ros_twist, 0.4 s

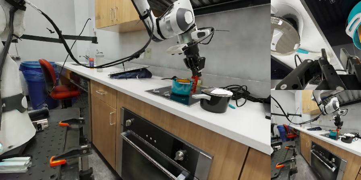R 767 53 141, 40 -10 -91, 13 99 -5, 32. Camera 214 -458 229, 37 89 -27, 93 -37 6

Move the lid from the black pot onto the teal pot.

twist: {linear: {x: -0.004, y: -0.100, z: 0.007}, angular: {x: 0.05, y: -0.01, z: -0.40}}
gripper: {position: 0.031}
